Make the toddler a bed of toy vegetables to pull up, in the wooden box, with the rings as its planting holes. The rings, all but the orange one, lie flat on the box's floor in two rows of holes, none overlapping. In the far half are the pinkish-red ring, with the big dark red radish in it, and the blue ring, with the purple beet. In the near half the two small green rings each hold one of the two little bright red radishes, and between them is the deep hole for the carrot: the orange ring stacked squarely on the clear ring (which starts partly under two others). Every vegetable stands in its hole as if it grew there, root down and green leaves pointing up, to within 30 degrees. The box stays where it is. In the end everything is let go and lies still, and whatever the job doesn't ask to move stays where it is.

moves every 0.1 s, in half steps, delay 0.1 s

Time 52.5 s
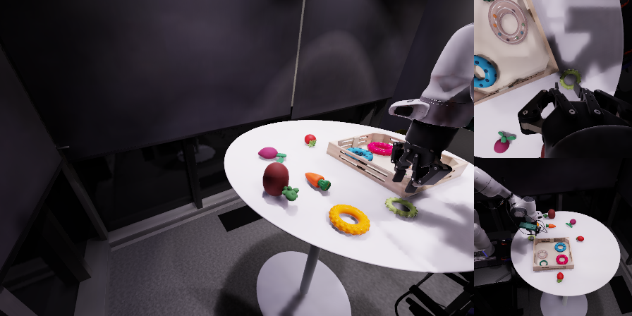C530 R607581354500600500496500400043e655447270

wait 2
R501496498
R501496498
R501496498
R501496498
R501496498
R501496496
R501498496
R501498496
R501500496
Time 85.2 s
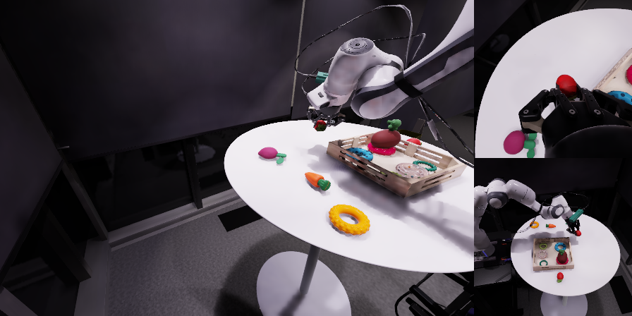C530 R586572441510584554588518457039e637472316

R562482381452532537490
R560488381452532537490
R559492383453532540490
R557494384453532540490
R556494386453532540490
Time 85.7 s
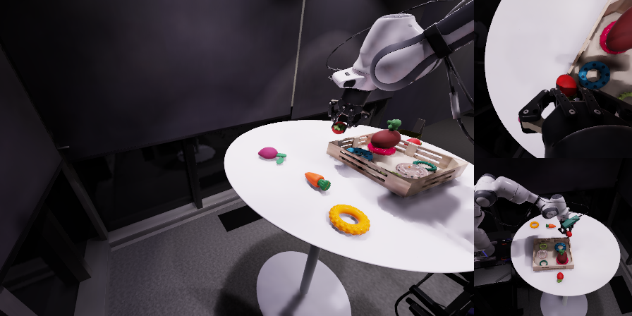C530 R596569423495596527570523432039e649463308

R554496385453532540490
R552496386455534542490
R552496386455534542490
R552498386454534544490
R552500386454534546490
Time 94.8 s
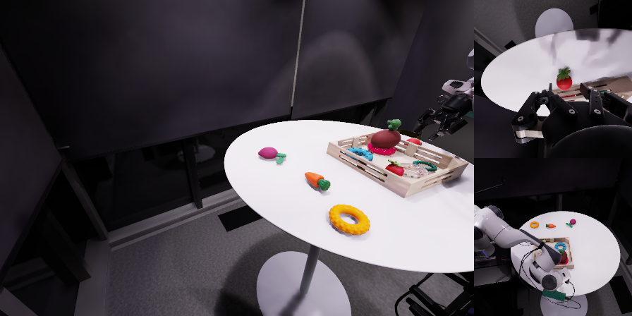C530 R685583433446584500499500400069e688487324

R466542493
R471532493
R477522493
R480516491
R484510491500500500491
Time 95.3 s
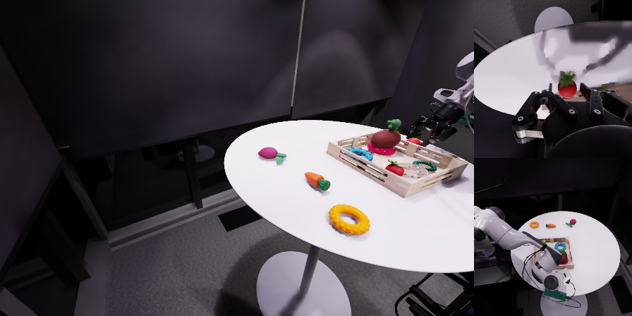C530 R681590433446584500499499400069e687489325

R486506491500500500491
R488504492500500500494
R490502491
R490502491
R492500491
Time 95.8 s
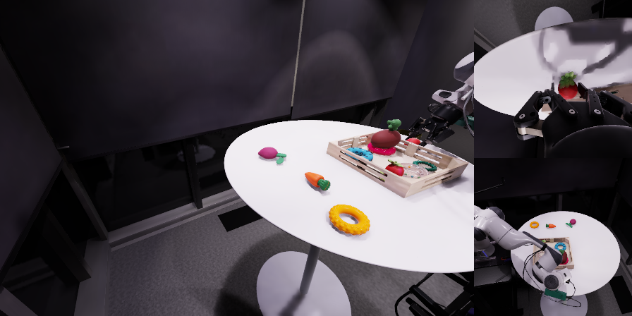C530 R680591433446584500500500400060e687489326

R494498492
R496494494
R497492495
R499492497
R498494499499502502460
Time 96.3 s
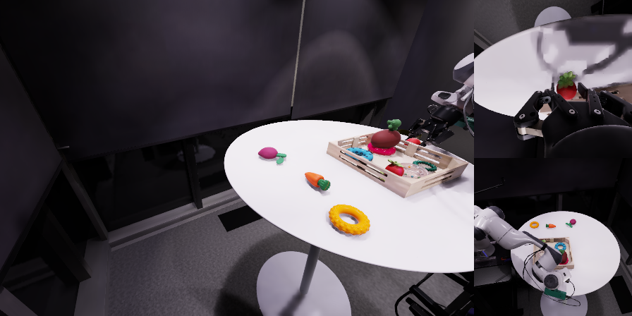C530 R679591432446584500500499400060e687489325

R500498500499502502460
R500500500499502502460
R500502500499502502460
R502502501499500502462
R502502501500500500462
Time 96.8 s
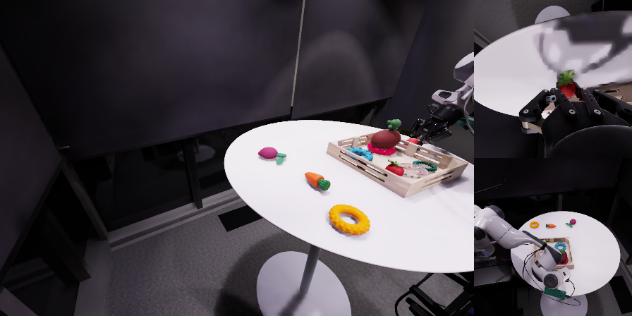C530 R679591432446584500499499400038e686488325

R504502501500500500462
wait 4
R502482501
R502462501
R499432496499502489490
R495406490500502481490
R485398468497506459490
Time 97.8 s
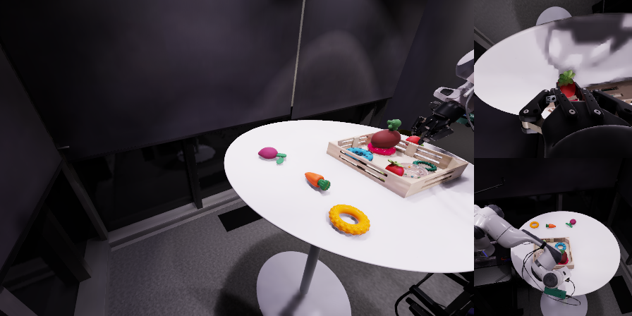C530 R679587433447585502499501400038e685485323

R478400444495506439490
R469422427495510425490
R465438415498510417490
R466458409498512415490
R473472409499512418490
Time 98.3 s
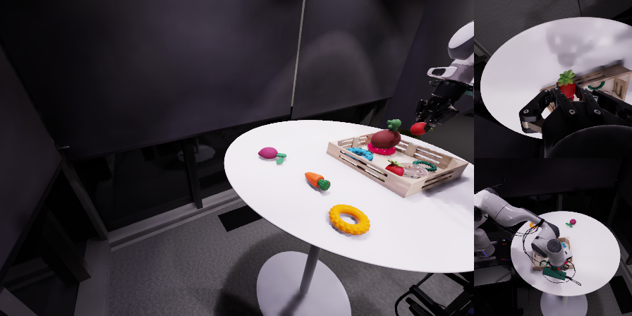C530 R675572427481598501495500400038e672468314

R477482415502512423490
R481488422503512425490
R484492427505512426490
R482492433507510427490
R479494434506510422490
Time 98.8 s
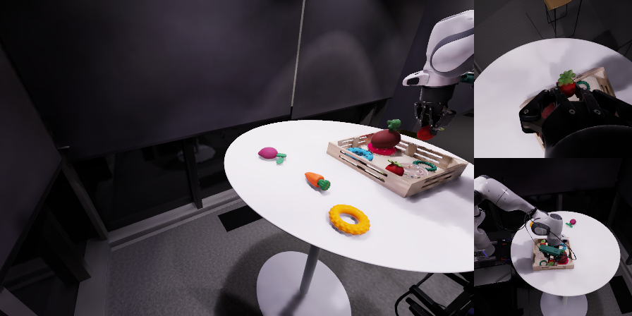C530 R669571411534594499490503401038e656459303

R479492434507512420490
R478498438508512418490
R478504444508512416490
R483522461508510423490
R487536475508508429490
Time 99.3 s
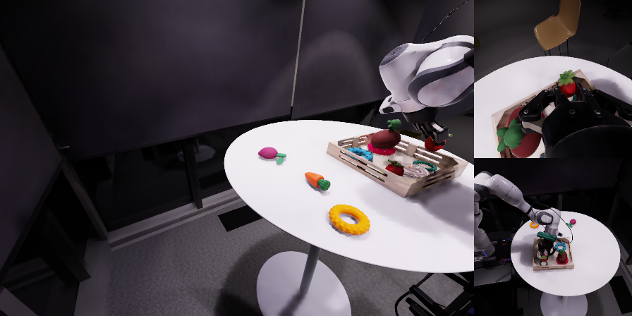C530 R664572397571571496487507401038e647459303

R495546496509504446490
R501548515510504461490
R503536530511502474490
R505524537512502483490
R500512538511500487490
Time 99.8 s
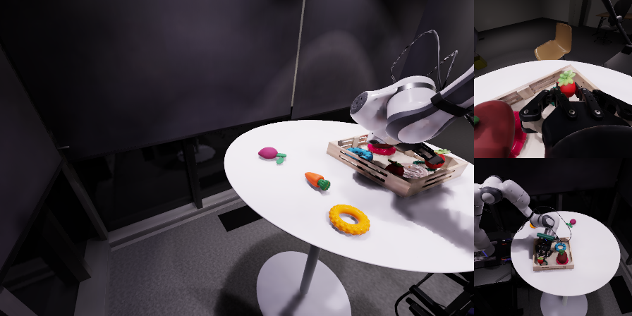C530 R663584390586551493486509401038e637467311

R496506537509498490490
R494506532509498490490
R493504529509498492490
R493504527509498492490
R493502527509498492490
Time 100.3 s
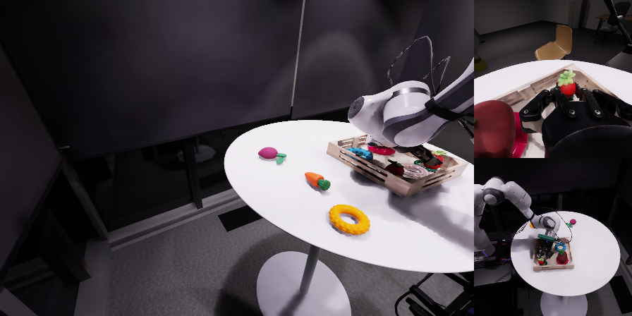C530 R664585391587550493486510401038e636469313

R493498527511498493490
R493496529511498493490
R493492527508498494490
R496492520506498496490
R499494510
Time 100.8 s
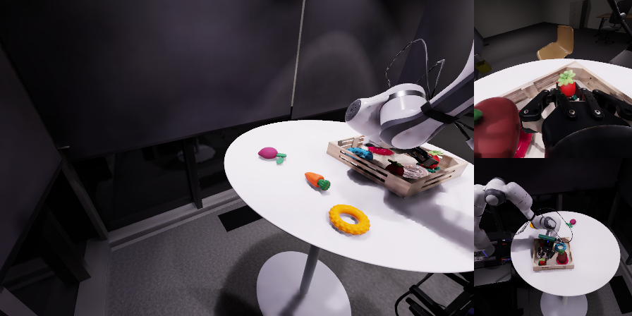C530 R663586394588548496487514402038e635471314

R501496503
R503496497
R501498496
R501498496
hold
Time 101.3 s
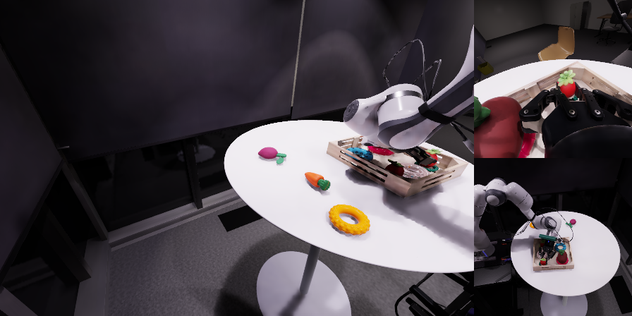C530 R663585395588547496487515402038e635472315

hold
R499502496
R500504494
R500508494
R500510494
R500510494
R499508496
R499506496500500500540
R499504497500500500540
R499504497499500502540
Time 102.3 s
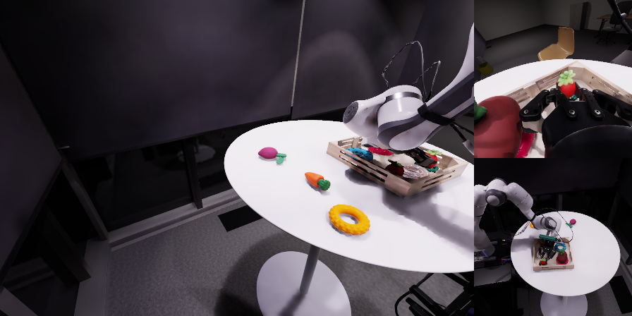C530 R663586395588547496487515402046e635472315

R499502497499500502531
R501502498499500502522
R501502498499500502512
hold
hold
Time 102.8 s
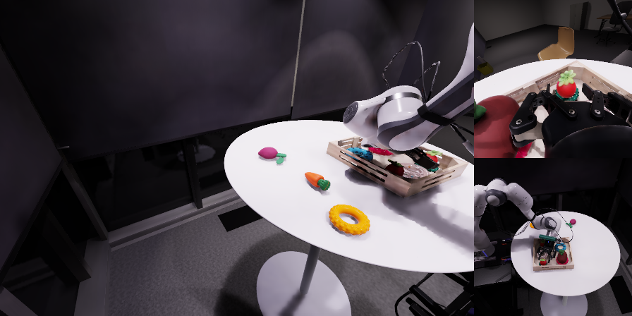C530 R663586395588547496487515402078e634472315

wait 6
R479490500
R458478501
R423454504502502507500
R393434505504502514500
R372402511506504527507
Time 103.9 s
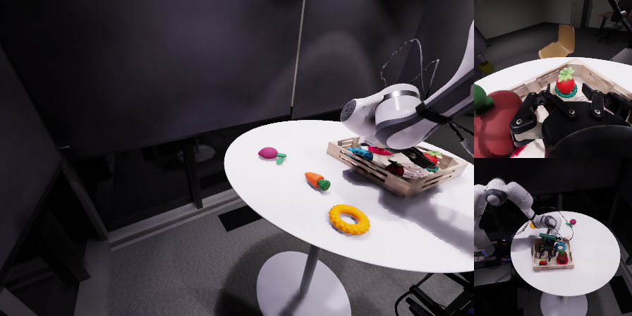C530 R656584395587550497487516402077e634470312

R365378515508506540507
R359376519510506552505
R357382521511506558500
R350410523512506565500
R344436527513504569500
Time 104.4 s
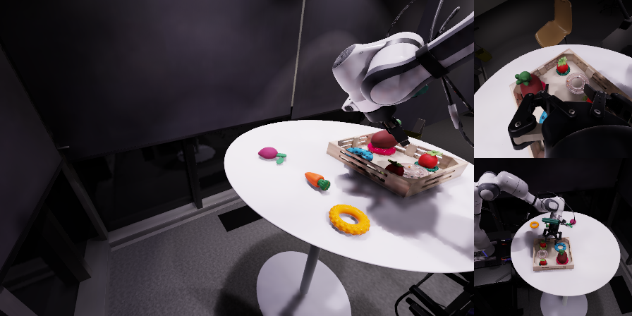C530 R632566399569572500479520404084e636463304

R340462532513504569500
R338476533513504569500
R335488535513504569500
R333494534513504569500
R335502535513504569500
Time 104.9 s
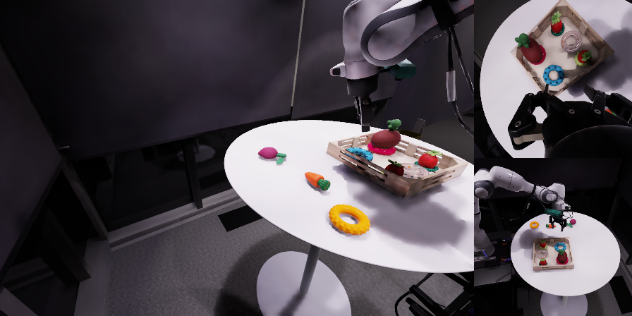C530 R601559404530595509467519408084e639459299

R338508533514504568500
R341522530514502568500
R344534527512502565500
R351552525513502563500
R355562524512502561500
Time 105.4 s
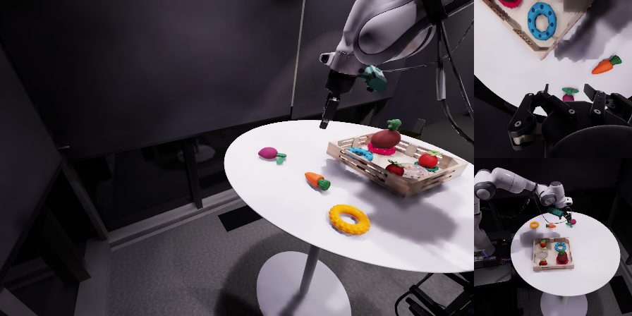C530 R570559411487597520456513411084e639460302

R366580524511500556500
R377592523510500554500
R396594523510500547500
R411592521508500540500
R431574519506500533500
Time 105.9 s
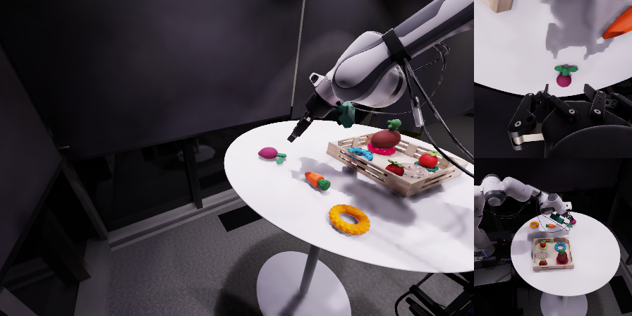C530 R547573414456585529451504413084e637469313

R441556519504500527500
R453538521504498520500
R461526523501498515500
R470516520501498511500
R478508516499498508500
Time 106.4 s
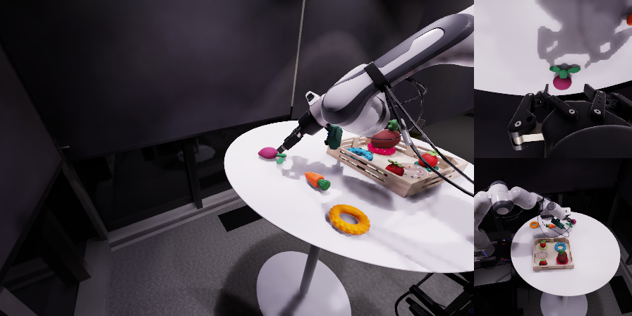C530 R539583416446577533450501414084e638479322

R483504513500496506500
R484504510498496506500
R487504508
R487506506
R490506505
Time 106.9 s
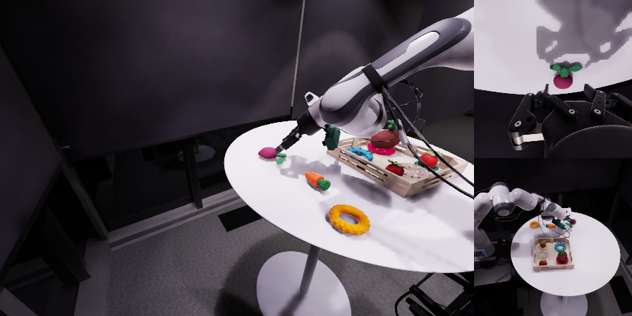C530 R538583417444576533450500413084e639481324

R492506504
R496504501
hold
hold
hold
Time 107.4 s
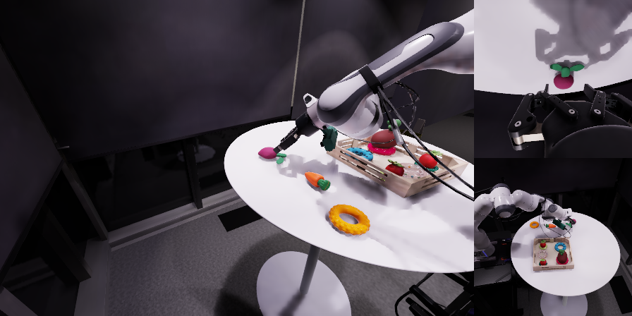C530 R537584418442575532451499413084e639483325

hold
hold
hold
hold
hold
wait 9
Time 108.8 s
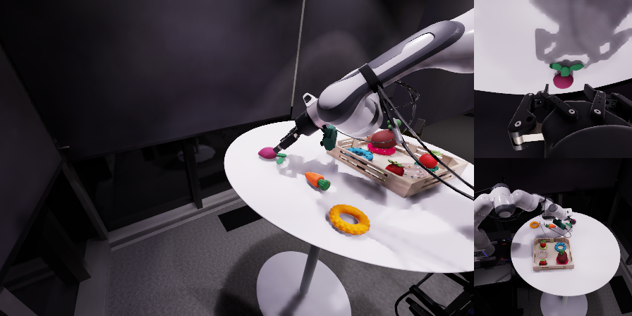C530 R537583418442575531451499413084e639483325

R503502499
R492516506501498498500
R481532513
R471542518
R462550527
R457548530
R458542533
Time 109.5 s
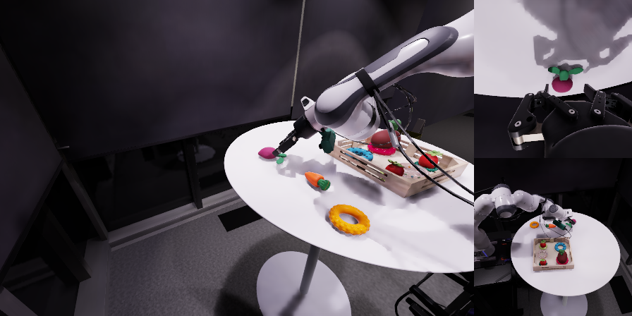C530 R535588417443576530452498412084e637485326

R465534531
R469528530
R476522528504498501490
R479518525504498499490
R482516522504498499493
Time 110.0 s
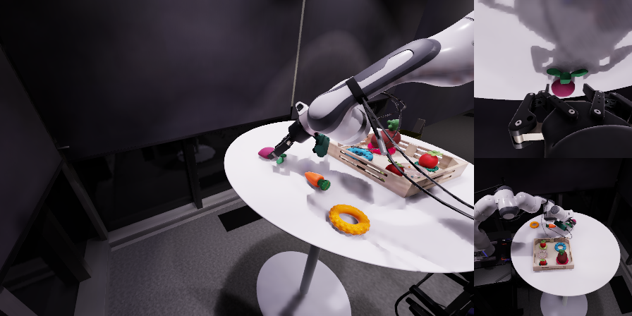C530 R532591419442576530452498412077e635489328

R483514520
R484514518
R484514518
R487514515
R490510511
